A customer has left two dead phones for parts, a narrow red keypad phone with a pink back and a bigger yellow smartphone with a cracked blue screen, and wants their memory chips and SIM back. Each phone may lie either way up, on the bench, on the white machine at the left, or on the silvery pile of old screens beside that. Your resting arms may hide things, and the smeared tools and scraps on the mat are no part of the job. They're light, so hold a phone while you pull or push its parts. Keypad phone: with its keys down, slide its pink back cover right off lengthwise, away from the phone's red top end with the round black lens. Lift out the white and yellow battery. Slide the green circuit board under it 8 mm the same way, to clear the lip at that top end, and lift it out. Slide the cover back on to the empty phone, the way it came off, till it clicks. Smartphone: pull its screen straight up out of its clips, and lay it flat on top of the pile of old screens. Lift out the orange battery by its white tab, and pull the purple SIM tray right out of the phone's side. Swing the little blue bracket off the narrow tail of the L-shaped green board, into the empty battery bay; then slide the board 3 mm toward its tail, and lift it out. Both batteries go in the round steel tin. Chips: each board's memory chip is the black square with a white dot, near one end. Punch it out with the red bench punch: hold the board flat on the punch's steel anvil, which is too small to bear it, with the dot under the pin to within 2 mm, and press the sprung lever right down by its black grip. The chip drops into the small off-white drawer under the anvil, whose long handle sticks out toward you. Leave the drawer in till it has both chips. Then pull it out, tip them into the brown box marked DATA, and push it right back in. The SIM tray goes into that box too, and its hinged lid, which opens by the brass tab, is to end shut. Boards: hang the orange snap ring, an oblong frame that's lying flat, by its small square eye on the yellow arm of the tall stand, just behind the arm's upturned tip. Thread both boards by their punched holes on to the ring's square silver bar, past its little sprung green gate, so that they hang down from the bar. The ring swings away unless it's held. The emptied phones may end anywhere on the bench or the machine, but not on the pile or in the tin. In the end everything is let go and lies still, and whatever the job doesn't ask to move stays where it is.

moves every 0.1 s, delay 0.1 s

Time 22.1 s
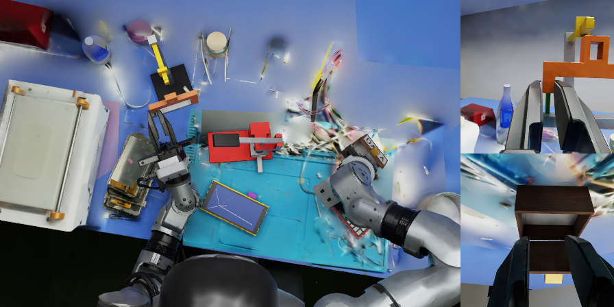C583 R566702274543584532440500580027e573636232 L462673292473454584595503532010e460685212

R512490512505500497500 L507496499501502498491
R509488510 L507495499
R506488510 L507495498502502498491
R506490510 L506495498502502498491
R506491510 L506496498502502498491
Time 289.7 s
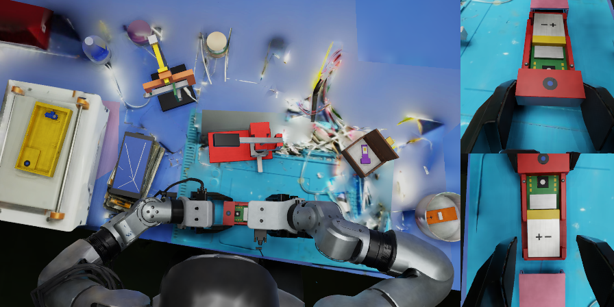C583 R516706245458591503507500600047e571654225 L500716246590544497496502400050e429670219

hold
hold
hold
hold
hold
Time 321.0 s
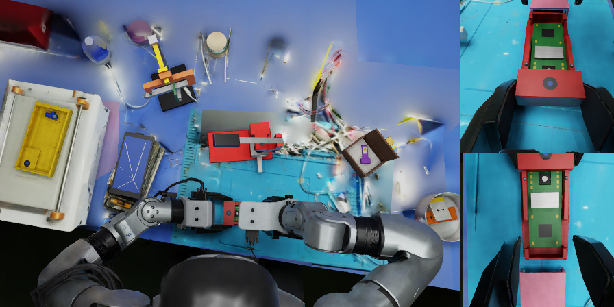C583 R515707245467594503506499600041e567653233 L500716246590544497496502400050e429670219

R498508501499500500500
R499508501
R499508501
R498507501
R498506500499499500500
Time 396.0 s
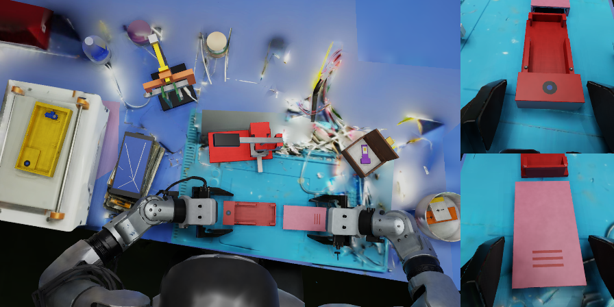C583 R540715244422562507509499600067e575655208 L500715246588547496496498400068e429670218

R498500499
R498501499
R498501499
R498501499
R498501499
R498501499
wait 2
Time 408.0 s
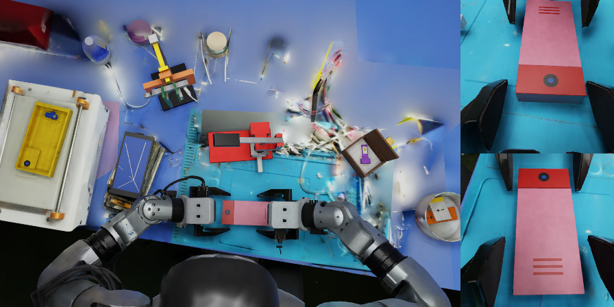C583 R512713246422563504505500600066e572659212 L499717246587549496497498400067e429670218

R501502499 L502497502
R501502499 L502497502
R502502499 L502497501
R505490500500500499500 L498486502
R508478500501499498500 L495476503501499499500
R506480500502497497500 L495475509499497499500
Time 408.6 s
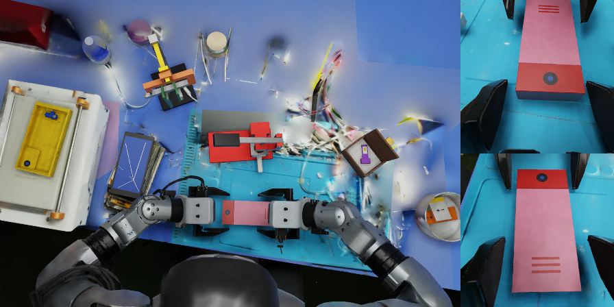C583 R514710247423563505504498600066e573658212 L497714246586550496497498400067e428669218

R501489501502496497500 L498481514498496499500
R500497502503495496500 L498487518497495499500
R502499503503495495500 L496489519497494500500
R503500502504495494500 L496489519497494500500
R503500501504495494500 L497489519498494500500
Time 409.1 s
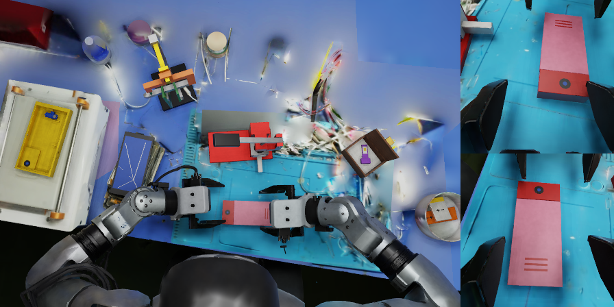C583 R513706248425566503498494600066e574655213 L496710252586551500504493400067e426666220

R504501500503496495500 L498491515499496500500
R503501501503495495500 L497492515498496500500
R503501502504494494500 L496493518497495501500
R503501503505493493500 L495493520495494501500
R504501502505494493500 L494495521495493502500
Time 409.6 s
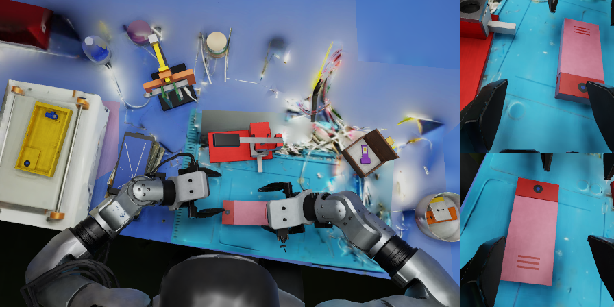C583 R513705249428570500489488599066e574654216 L494708258584554503511487401067e427665223

R504502503505494493500 L495494520495493501500
R503501503506493492500 L496495520494492501460
R503501504507492492500 L496496521493492502460
R502500504507491492500 L496497521492492502460
R503501504506492492500 L496498520493492502465
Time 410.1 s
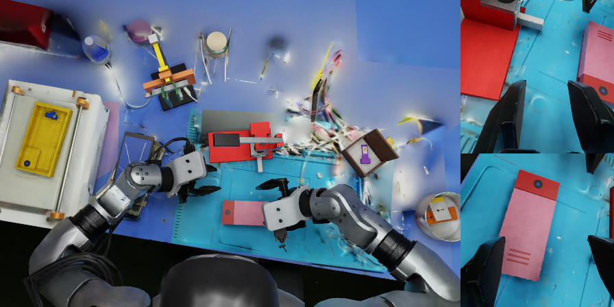C583 R513704250435576499477481595066e574653219 L492708265581558505522478405023e428665227

R503501505507492492500 L497499519492492502478
R503501506508491491500 L498500520491491503494
R502500507509490491500 L498500521490491503500
R502501507509489490500 L499502520489490504500
R503501507509489490500 L501502520489490504500
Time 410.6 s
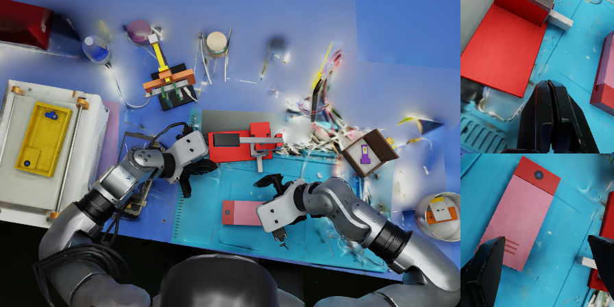C583 R513703253443582499461474588066e573652223 L491710271577564505534466413000e432665234

R503501507509490491500 L502502518490491503500
R503501507509490491500 L503502518490491504500
R502501508509490491500 L505502518490491504500
R502501508510490491500 L506501518490491504500
R502501509511488489464 L503500512493493502500
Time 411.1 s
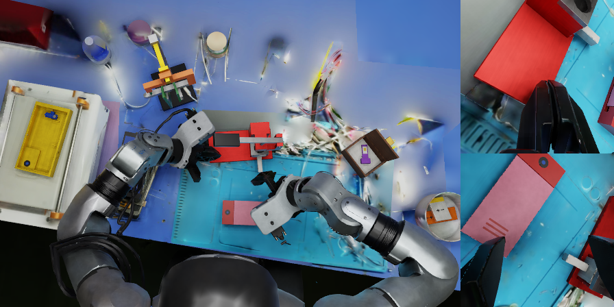C583 R513703255454589501444470577066e571652227 L493713278571570503547455424000e438665240

R502501511513486488464 L501498508497496501500
R502501512514484487476 L501496506
R503502512514484487493 L503494506
R502502512514484487500e492504509 L503493506503500498500
R502502513514484487500e492504509 L503493506503500498500
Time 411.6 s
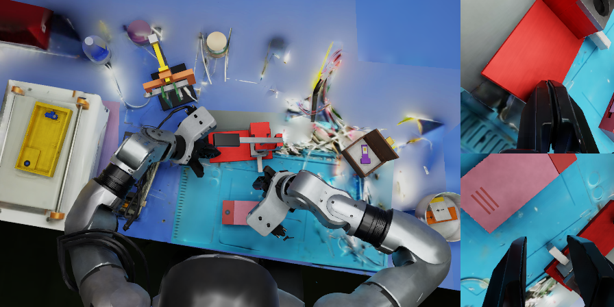C583 R513703258468595507422470556031e568652232 L493714278569572502551453428000e440665242

R503502515515485487500 L503492506502500498500
R504502516516485487500 L503493506
R503502511511490491500 L503493506
R503502510510491492500 L503493507503500498500
R502501511510491492500 L503493507503500498500
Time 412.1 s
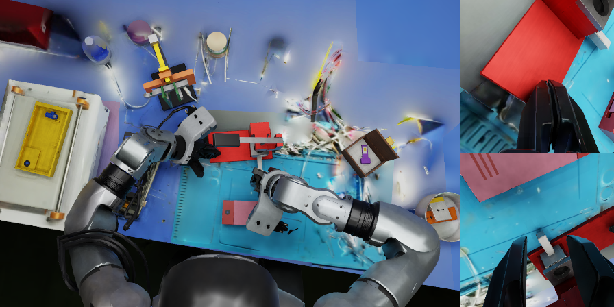C583 R513704262480596518409475534031e565652236 L493714278569572502551453428000e440665242

R501501511510491492500 L503493507503500498500
R502501511510491492500 L503493506
R502502511509492492500 L502493506
R501501511509492493500 L502493506
R501501510508493494500 L502493506
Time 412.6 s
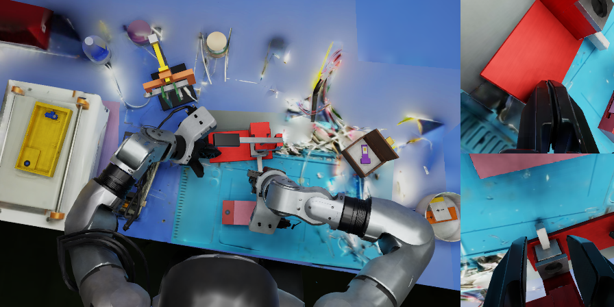C583 R513705264487596525403482518031e563652238 L493714278570572502551453428000e440665242

R502501510508494495500 L502494506
R501501510508494495500 L502494506
R501500510508494495500 L502494506
R500500510508494495500 L502494506
R501500509508494495500 L502494506
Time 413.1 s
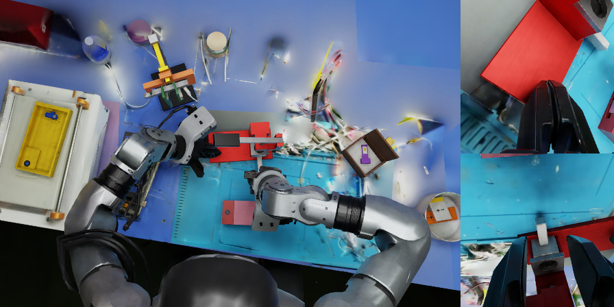C583 R513706266491594532401488507031e562652239 L493713278570571503550453427000e440665242

R500500509508494495500e495495507 L502495504
R501500510508494495500e495494507 L501496504
R500501509507495495500 L501496504
R500502508507495495500 L501496504
R499500509508494495500 L501496504
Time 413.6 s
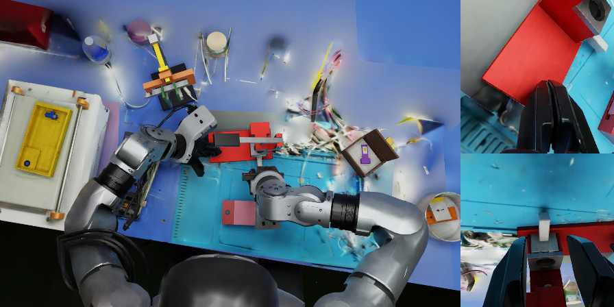C583 R513707268494592538400496495031e560651242 L493713278570571503550454427000e440664242

R501499509506496497500 L501496504
R501498507504498498500 L501497504
R500498506503500500500 L501496504
R500497506503501500500 L501497503
R500497506503501500500 L501497502
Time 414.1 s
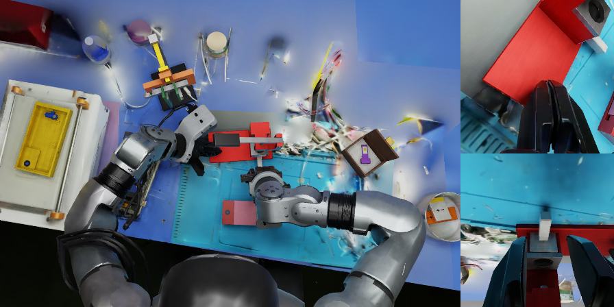C583 R513708268496591541400500491031e560651242 L493713279570571504550454427000e440664242

R500497506 L501498502
R499497506 L501498502
R499497506 L501498502
R500497506 L501498502
R500497506 L501498502
R500497506 L501498502
R500497506 L501498502
R500497506 L501498501
R500497506
R500498505
R500499503
R500499502
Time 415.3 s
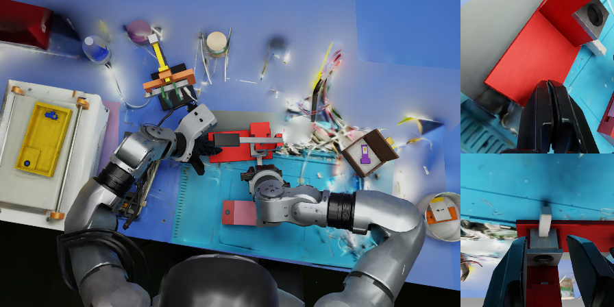C583 R513707270496590543400500492031e559651242 L493712279571571504550454427000e441664242

hold
hold
R500503502501500500492 L502501501
R499505503501500501492 L504502501
R499507503501500501494 L505503501499500500500
R499508502 L504504501
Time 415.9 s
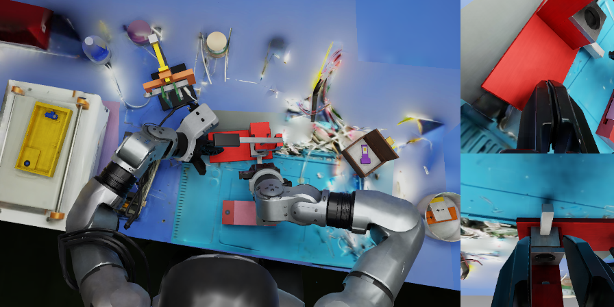C583 R513708271496590544400500492023e559651242 L495712279571570504550453427000e441664242

R499507502 L504505500
R500507502 L504505500
R500506501500501500500 L503505500499500501500
R500506500 L502505500
R499506500 L502504500
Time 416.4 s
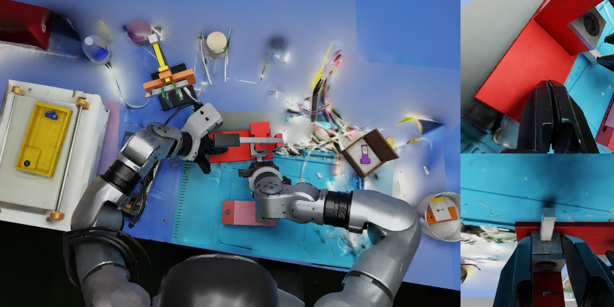C583 R513710272496590544400499493023e558653242 L497713280572570503550452428000e443665243

R500505500 L502503500
R500505499 L501504499
R500505499 L500505499
R500506499 L500505499
R499506499 L500506499
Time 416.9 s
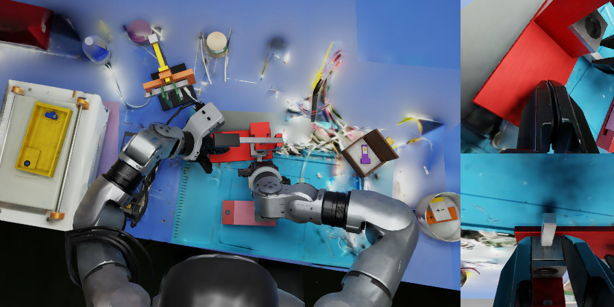C583 R513712272497590544400500493023e558653242 L497713280571570503550452428000e444665243

R499506498 L501506498
R499506498 L501506498
R500506499 L501506498
R500505499 L500506498
R500503499 L500505498
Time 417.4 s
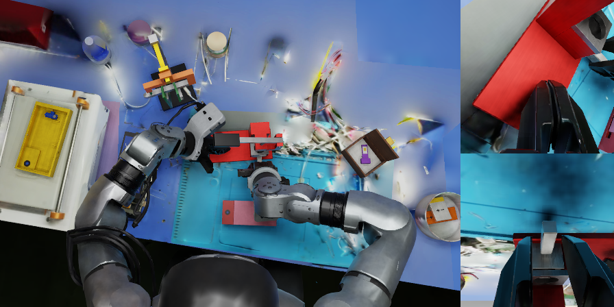C583 R513714272497590544400500493023e557654242 L498714280571570504550453427000e444665243

R500502498 L499504498
R499502498 L500504498
R499502498 L500503498
R500502498 L499503498
R500501498 L499503498
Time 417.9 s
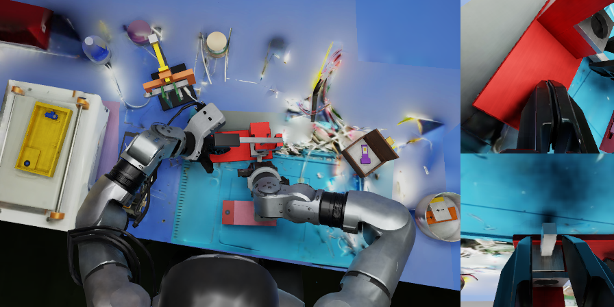C583 R513714272497590544400500493023e557655242 L498715280571570503550453428000e444666243

R500501498 L499503498
L499503498
L499503498
L499503498
L500503498
L500502499
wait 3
R500500500500500501478 L500502499
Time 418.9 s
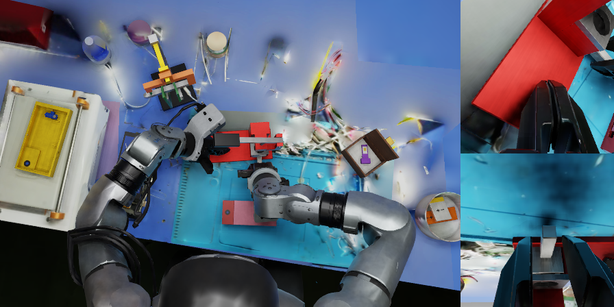C583 R513714272496590544400499493023e557655242 L498715280571570503550453428000e444666243

R500500500500500500478 L500502499
R500500500500500500489 L500502499
R500500501500500500492 L500502499
R499500501500500500491 L500502499
R500500500500500500491 L499502499
L499502499
L499502499
L499502499
L499502499
L499502499
L499502499
L499502499
L499502499
L499502499
hold
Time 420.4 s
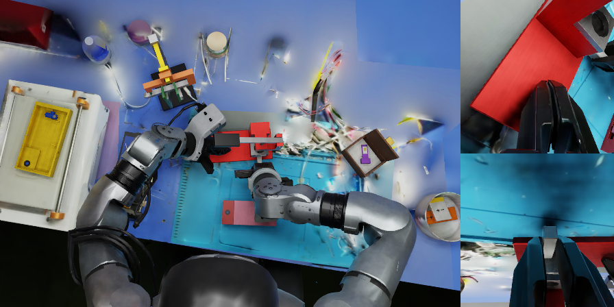C583 R513714272496590544400499493009e558655242 L498715280572570503549452427000e445666243

hold
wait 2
R500500496
R500500492
R500500489
R500500489
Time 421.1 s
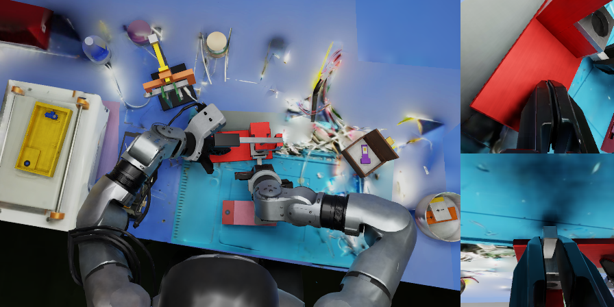C583 R513714270496590544400499493010e558655241 L498715280572570503549452427000e445666243

R500500490
R500500491
R500500491
R500500492
R500500493
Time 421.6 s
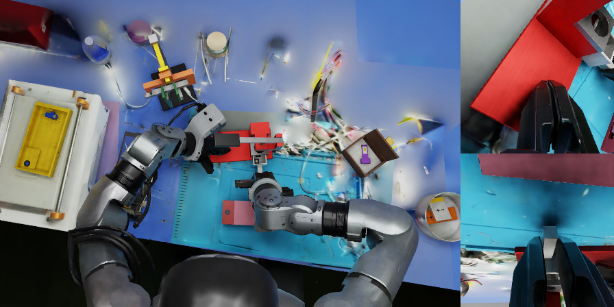C583 R513714266496590544400499493010e559656239 L498715280572570503549452427000e445666243

R500500493
R500500494
R500500495
R500500495
R500501494
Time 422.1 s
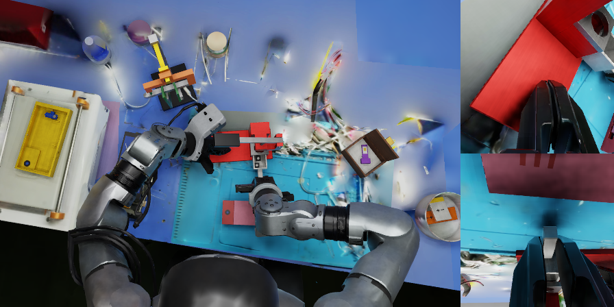C583 R514714264496590544400499493010e560657239 L498715280572570503549452427000e445666243

R500500494
R500500494
R500500494
R500501494
R501501494
